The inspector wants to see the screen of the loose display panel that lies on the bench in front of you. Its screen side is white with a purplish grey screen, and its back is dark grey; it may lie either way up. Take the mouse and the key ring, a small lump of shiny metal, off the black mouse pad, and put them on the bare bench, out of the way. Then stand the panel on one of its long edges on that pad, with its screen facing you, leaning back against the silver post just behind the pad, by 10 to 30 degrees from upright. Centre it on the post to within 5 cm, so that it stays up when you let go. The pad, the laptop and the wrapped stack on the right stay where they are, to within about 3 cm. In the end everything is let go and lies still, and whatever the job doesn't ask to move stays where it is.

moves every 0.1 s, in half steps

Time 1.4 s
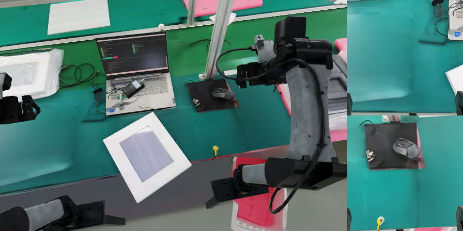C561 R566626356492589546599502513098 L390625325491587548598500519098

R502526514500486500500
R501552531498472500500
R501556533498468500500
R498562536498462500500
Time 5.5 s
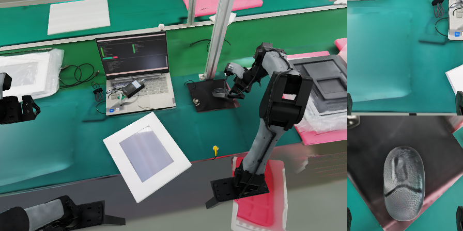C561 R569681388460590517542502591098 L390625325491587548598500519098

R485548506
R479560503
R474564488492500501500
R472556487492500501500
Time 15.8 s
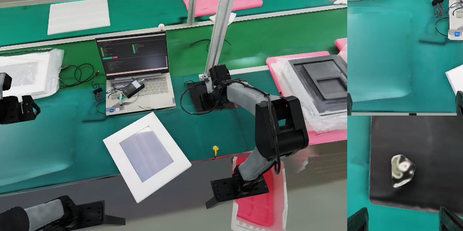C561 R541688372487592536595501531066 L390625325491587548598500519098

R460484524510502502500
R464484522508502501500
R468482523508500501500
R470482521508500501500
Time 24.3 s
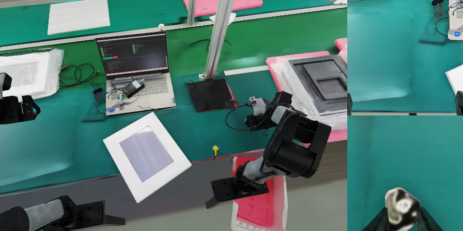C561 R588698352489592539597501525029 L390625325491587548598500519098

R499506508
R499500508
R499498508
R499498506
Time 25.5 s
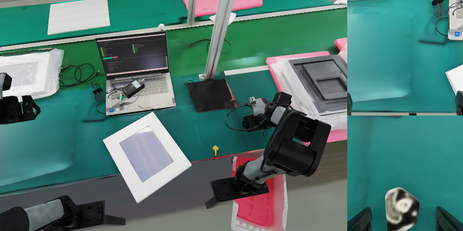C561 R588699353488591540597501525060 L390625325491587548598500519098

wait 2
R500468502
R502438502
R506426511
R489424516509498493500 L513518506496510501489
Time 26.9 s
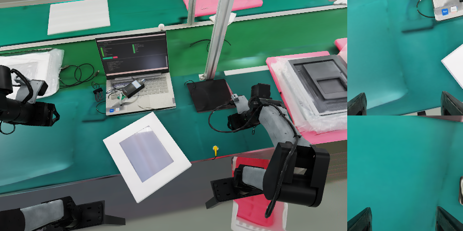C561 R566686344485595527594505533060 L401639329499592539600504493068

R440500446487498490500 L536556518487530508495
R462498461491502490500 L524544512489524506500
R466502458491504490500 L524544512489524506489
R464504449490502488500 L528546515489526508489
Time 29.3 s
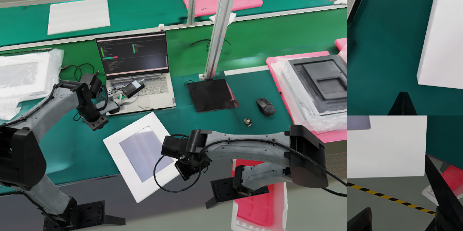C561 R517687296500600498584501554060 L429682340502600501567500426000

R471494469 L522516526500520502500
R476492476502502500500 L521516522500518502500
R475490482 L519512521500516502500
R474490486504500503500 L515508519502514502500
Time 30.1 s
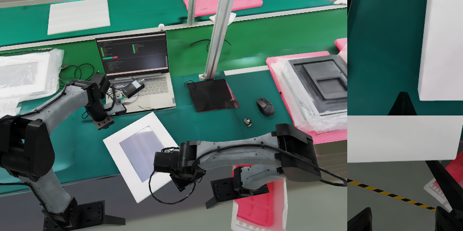C561 R514688289504600498583498555060 L433687342500600497559498419000

R477490492 L512504516502510500500
R480488497 L510500516504508501500
R482488501 L507498517504506501500
R481488503 L508498515504504501500
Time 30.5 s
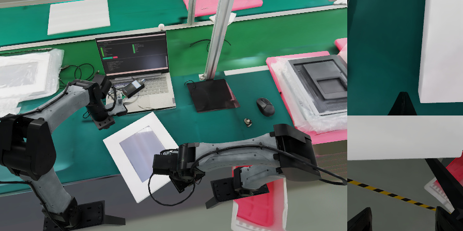C561 R514688288504600498583498555060 L433687342500600497558497418000

R481488503 L508498515
R481488503 L508498513
R488490502 L506498511
R493496503 L503498507
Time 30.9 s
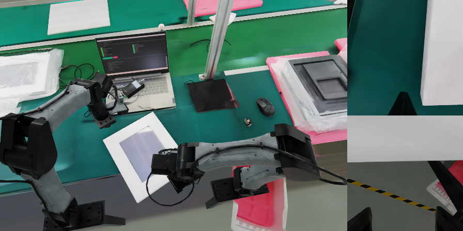C561 R512687288501600498583500555060 L434687344500600498556498417000

R497498504 L501500504
R499498504
R499498504
hold
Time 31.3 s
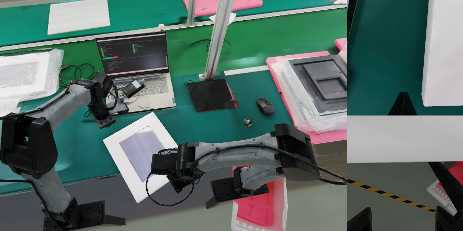C561 R512687288501600498583500555060 L434687344499600498556499417000

hold
hold
hold
hold
R493522505 L500522498
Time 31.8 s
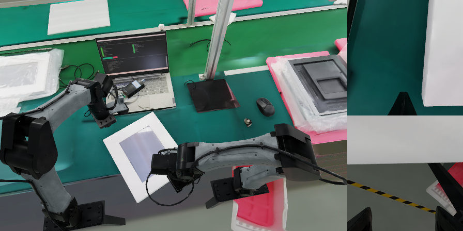C561 R512687288501600499583500555060 L434687344499600498556499417000

R488544510 L499544494
R494560513 L499560480
R512570512500500490500 L498572461489500502500
R519558521500500488500 L503560456489500502500
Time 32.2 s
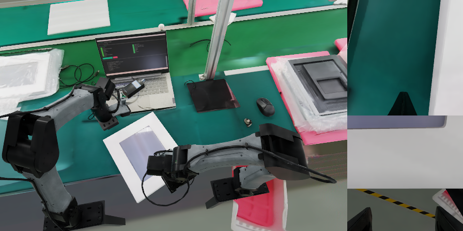C561 R506694289498600500583502555060 L435694346501600503555502417000

R516544527500500490500 L508544453489498502500
R514528529499498492500 L510528449491496503500
R514520527499494494500 L511516447494494501500
R517514531499488494500 L505508442494486501500
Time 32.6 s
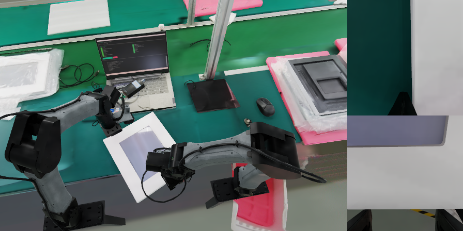C561 R506697291499600499583502555060 L438699341500600499554500416000

R519514544501482494500 L501496441498478500500
R525514555505474495500 L500494427496470499500
R532516566511466494500 L502496413492464497500
R530516566517472495500 L506500424491472494500
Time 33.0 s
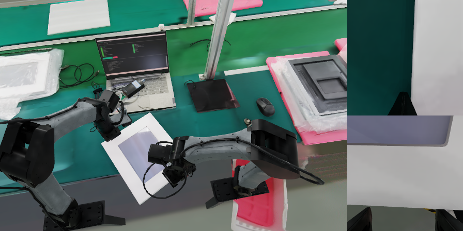C561 R507696292499599488578508562060 L436698336495600505563507423000

R533518572521468495500 L512504425489470490500
R536518579525468496500 L517506424488470488500
R537518583527468496500 L517506420486470486500
R534520578529474495500 L524508429484478485500
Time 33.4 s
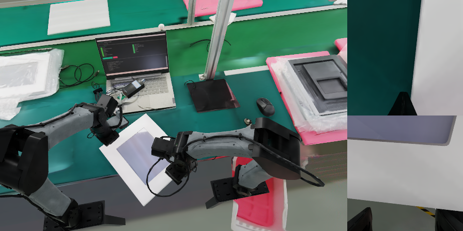C561 R509696294498599484569513571060 L434697332493599507573510432000

R531520580532478493500 L527510434485482483500
R531520584534480493500 L529510432485484483500
R532522588536480492500 L528510426483482483500
R533522595538480492500 L529512424481482483500
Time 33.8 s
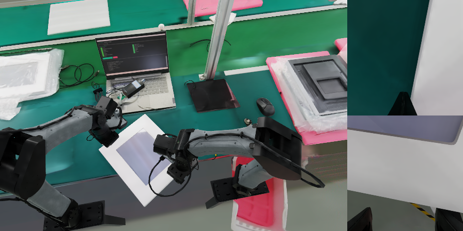C561 R510695294497598479563518576060 L433697331491599509578512438000

R534522601540482490500 L531512422481484481500
R533524605544482491500 L533514422481484481500
R532526604546488489500 L533514424479490480500
R531526606549492488500 L534516429477494480500
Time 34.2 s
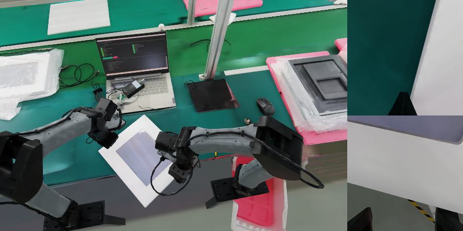C561 R511695293496597475558522578060 L433696330490599510581514443000

R529526606551494488500 L534518431477496480500
R529526606553496486500 L534518431477498480500
R529526606553498486500 L536516431477498480500
R529526606553498486500 L534518431477498480500
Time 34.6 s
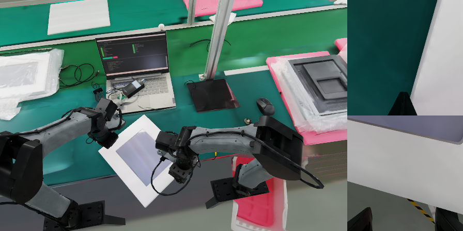C561 R511695293496597475557523579060 L433696330490599510582514444000

R529526606553498486500 L534516431477498478500
R529526606553498486500 L536518431475500478500
R529526606553498486500 L536518431475500478500
R529526606553498486500 L535518433475500478500
R529526606553498486500 L535518433475500478500
R531522610553494486500 L536518429475498478500
R532518615553492486500 L535518425475494478500
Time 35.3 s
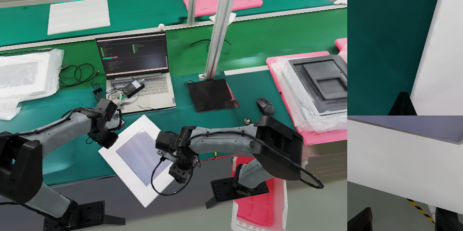C561 R511695293496597474556523579060 L433696329490599510582514445000

R533514623553486488500 L536518417477488478500
R535512631555482489500 L537518409477482478500
R537512644557476489500 L539518399475476478500
R535514646554470491500 L542522393476472476500
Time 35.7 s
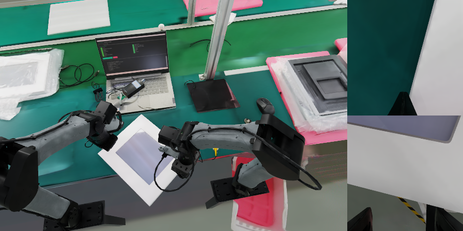C561 R513695298497597477552521583059 L432695326489599512586516452000

R500500500500500500500 L500500500500500500500
R500500500500500500500 L500500500500500500500
R491502492 L501502508
R493500493
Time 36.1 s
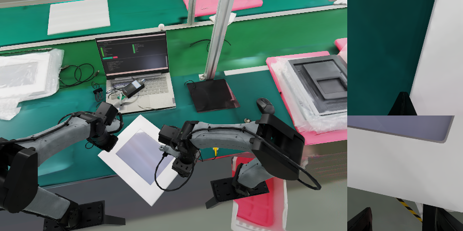C561 R514695299499598479552518583060 L433695326488599512587517453000

R495500493
R495500495
R497500495
R497500495
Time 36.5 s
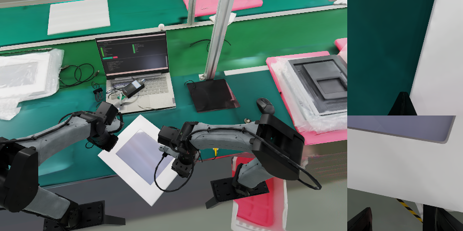C561 R514695299499598480553518583060 L433695326488599512586516452000

R507500495507504507460 L488500500495504495500
R519500497516510511460 L475500504491510492500
R526506500522514512461 L474504500487516492500
R536516506525518506479 L479512492485520491500
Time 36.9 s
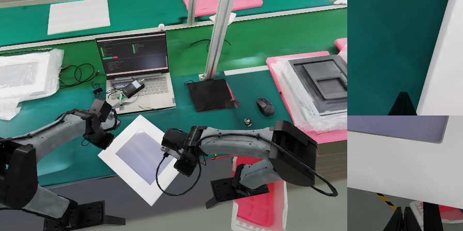C561 R513694299489599489554515583002 L429696328492599509585512449000

R533520507516516499500 L491512490489516492500
R533522509517516497500 L494512489491516492500
R526522512516514501500 L494510485491514492500
R529522511516514501500 L491514482489514494500
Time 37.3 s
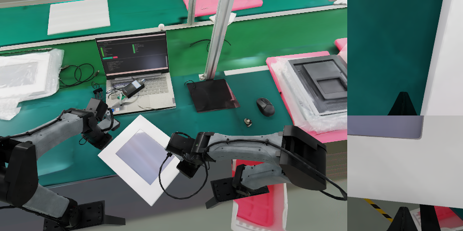C561 R515696301485599500559509580000 L428696327496600506582507443000

R527518508512510498500 L493514483488510496500
R527516508512510498500 L491516480488510496500
R527518510516512501500 L491514480489510494500
R528518513518514501500 L489512478487512494500
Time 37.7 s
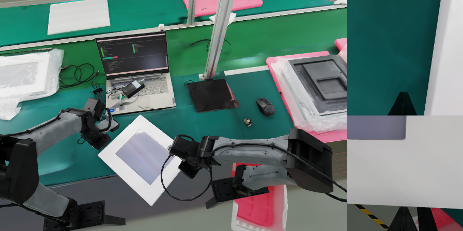C561 R516697303482598508562505578000 L427698327499600503579503438000

R527516508512512498500 L493512479488510496500
R525514506507508495500 L497510483492506497500
R522512504505504495500 L498506488494502497500
R520512501503502494500 L496506487
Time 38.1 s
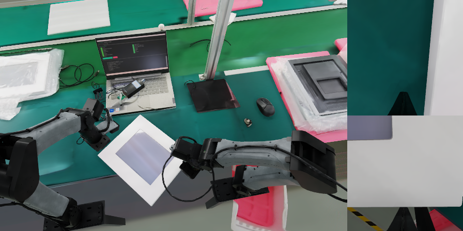C561 R517698304481597513565502576000 L427698326500600501577500436000

R518512499 L496506489
R519512497 L498506489
R514508498 L498504489
R508504499 L497504491
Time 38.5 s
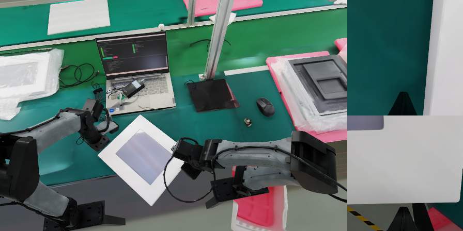C561 R518699304483598513565501576000 L427699325501600500577499436000

R504502501 L497504493
R504502499 L499504494
L499504494
L499504494
L499504494
L499502494
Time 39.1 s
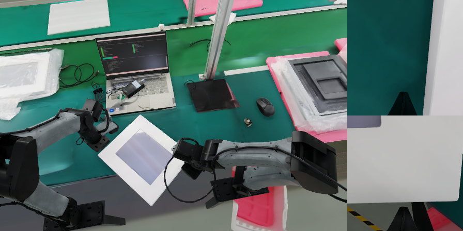C561 R519699304483598514565500576000 L427699325501600499577499436000

hold
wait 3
R495498505 L505500497
R490494511 L509500493
R485492516 L512498490
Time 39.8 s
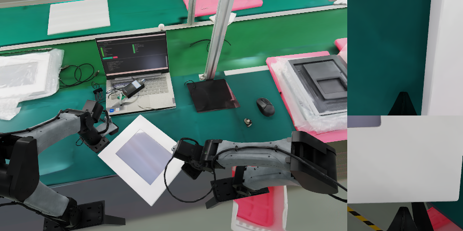C561 R519699304484598513565500576000 L426700323501600498577498436000

R479488519 L514496490
R474484520 L515494492
R472480522 L517490497506496499500
R472480522500496502500 L517490495506496499500
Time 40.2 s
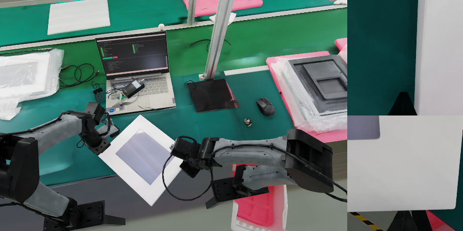C561 R518699305485598513565500576000 L427700321500600496577497436000

R472478524 L517490493506496499500
R477482527499490504500 L516488490504492499500
R478482535501486506500 L517488483504488499500
R481482541503484507500 L517490481505484497500
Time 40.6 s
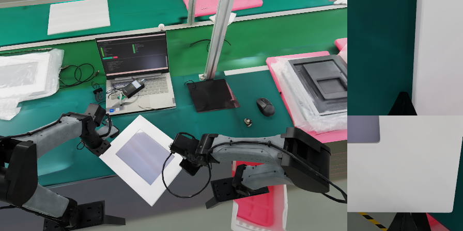C561 R518698306486599509562502578000 L427700320499600498579500439000

R480482545507484507500 L520490477503482496500
R480482549509482506500 L520492475501482494500
R481480554511482506500 L523494471501482494500
R480480560513482506500 L526496466499482494500
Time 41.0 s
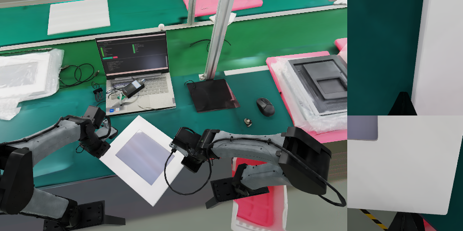C561 R519698307485599505556505583000 L427699318497600500583502445000

R480480562513482506500 L526498466497482491500
R478480561513482508500 L529498462495482491500
R475480565515482509500 L531500458496482489500
R475480567517482509500 L533500457494482489500
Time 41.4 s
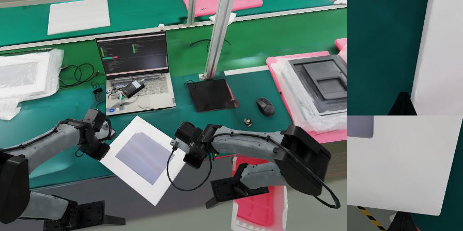C561 R520698310484599501548507588000 L427698316495600503588506453000

R475480567517484509500 L535502457492482487500
R474478573519484507500 L538504454492482487500
R473478579519484507500 L541504450490482484500
R472478583521484508500 L543504446491482482500
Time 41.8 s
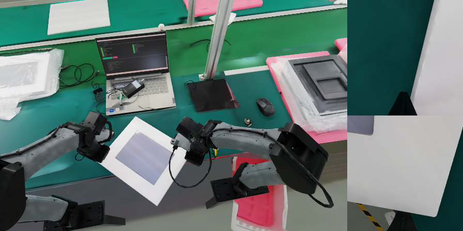C561 R521698312484599498541509591000 L427697314492600505591509460000

R471478580521484509500 L545506447489482482500
R469476580521484509500 L550506445487482480500
R466476582521482509500 L551506446487482480500
R464476583520482511500 L554508442485482477500
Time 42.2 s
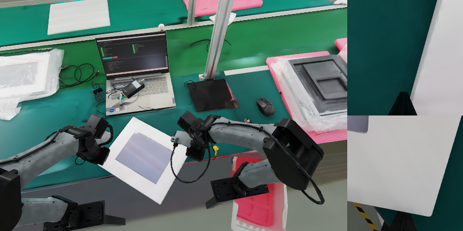C561 R522698317485599497533508594000 L427697311490599506594512469000

R463474579520482513500 L556508442486484475500
R462474573518484513500 L558508445484484475500
R460474570518484515500 L560508443484486473500
R458474568516484515500 L562510443484486473500
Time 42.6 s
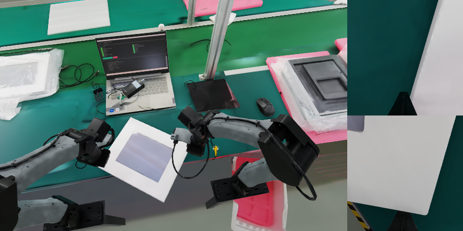C561 R522698321486599498527506596000 L427696309488599507596514476000

R459474566514484514500 L562510441482486471500
R457474564514484514500 L564510442481486470500
R456474556514486516500 L562512445481490468500
R458476548512490516500 L561512449479494468500
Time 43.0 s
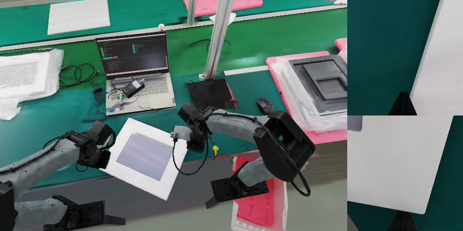C561 R522698324487599498521504598000 L428696307486599509597515483000

R456476544509494518500 L561512451479498468500
R458476544509496518500 L560514453479500468500
R456476544509498518500 L560514453479502468500
R457476542509498518500 L560514453479502468500
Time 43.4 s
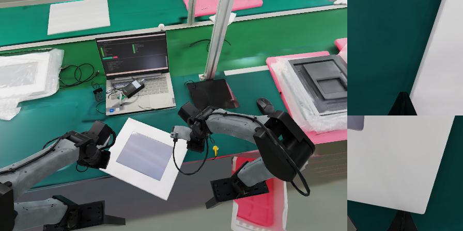C561 R522698324487599498519504598000 L428696307486599509598515485000

R457476542509498518500 L560514453479502468500
R459476542509498518500 L560512453479502468500
R456476531514504529500 L559514463475510455500
R454476523518512541500 L555514473471518443500
R456478509518518550500 L554514480467524432500
R459478489511520555500 L553512488469532432500
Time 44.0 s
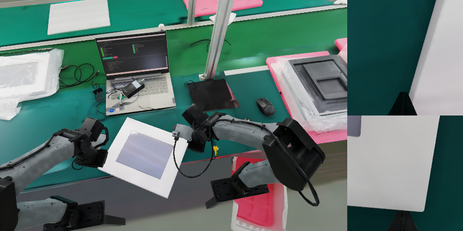C561 R521698327477597510525496597000 L428697307498600502599502484000

R462478486505512554500 L556506491475530431500
R463478488501504555500 L558496493483524430500
R464480496497492554500 L562488490489512429500
R465480504497484554500 L565486484491504430500
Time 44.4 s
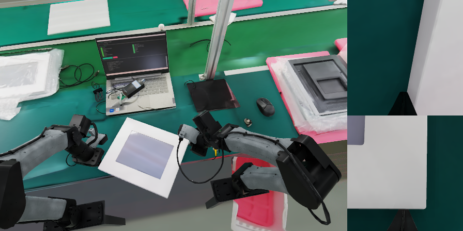C561 R520698327459589519534495594000 L428699306521597491595477478000

R463480516497474542500 L569484473495494442500
R461478526499464530500 L577482462498488453500
R460476532500458522500 L581480452496482461500
R456468545505456521500 L585478451494476465500
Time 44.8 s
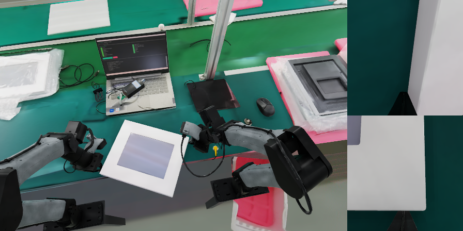C561 R520700330449585512526502596000 L431700300532594491593467484000

R451464549506456523500 L583472463497472467500
R452464547506456523500 L580470471499468469500
R450464546506456523500 L577470474501466472500
R448466544504456525500 L577470476499466471500
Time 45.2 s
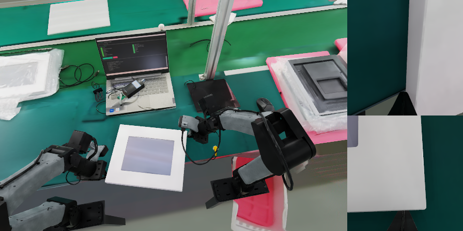C561 R519700338449586504512503599000 L437699294535594497594465495000

R447466542504456525500 L577470478498466473500
R445468538504456527500 L576470480498464475500
R446468534504458527500 L571468485500466476500
R447470526502462527500 L564470490500466478500
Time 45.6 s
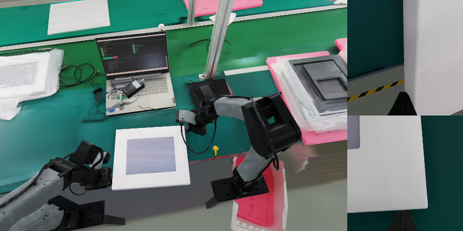C561 R516699344449586496496503600000 L443699287537593501593463508000

R448472522499466528500 L557470499501470480500
R453472513499474528500 L547470508503478482500
R456474509497478528500 L545470511505482483500
R457474505496480526500 L543472511507484483500
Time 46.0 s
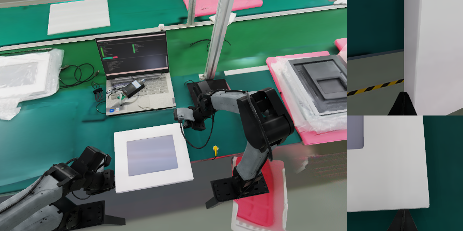C561 R515699347448585493488501599000 L446699285538593503591462517000

R456476509496480526500 L545472511507484483500
R456476507494480523500 L543472509507484485500
R458478507494480523500 L543472509507484485500
R461480504494482523500 L539472512509488485500
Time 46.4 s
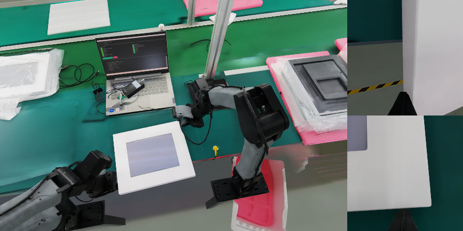C561 R513698350448585489481501598000 L449698284538592506590462523000

R464480500496486524500 L532474515509490485500
R464482498494490521500 L529474519509494485500
R466482494494492521500 L529474519509496485500
R466482494494492521500 L529474519508498487500
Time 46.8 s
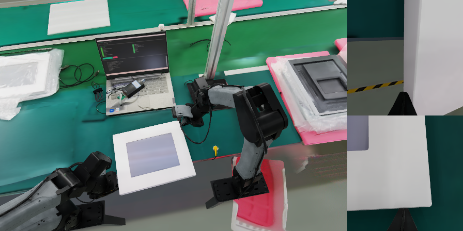C561 R513698350448585488479501598000 L449698284538592507589462525000

R466482494492492521500 L529474519508498487500
R467482493492492521500 L529474519510500486500
R466482494492492521500 L529474519510500486500
R469484493492492521500 L527474519510500487500
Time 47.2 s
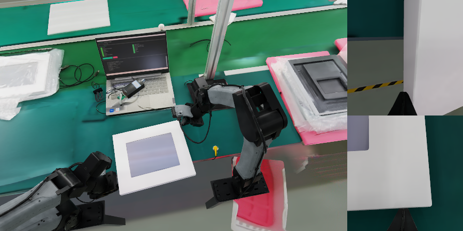C561 R512698350448584488479501598000 L450698284538592507589462526000

R469484493493492519500 L527474519510500487500
R471484491493494519500 L527474521510500487500
R471484491493494519500 L525474520508498487500
R471484491493494519500 L525476520508498487500
R485482493493494519500 L510474516507500495500
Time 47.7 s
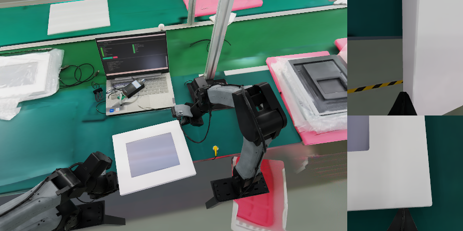C561 R512698350447584488478501598000 L450698284538592507589461525000

R498482498493494519500 L494474511506500503500
R512480502495496517500 L480472509504500511500
R523484508497496516500 L468476507503500517500
R512450502504498503514 L463444526503500529500
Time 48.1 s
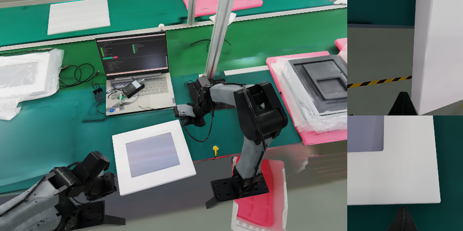C561 R513696348443580483475503597000 L447696281535594503590466526000

R501416494510500489507 L462408544502500537500
R476410486521502483524 L474394571512502528500
R460420483530504479519 L475410577517504521500
R458446471525508474511 L470422570517504517500
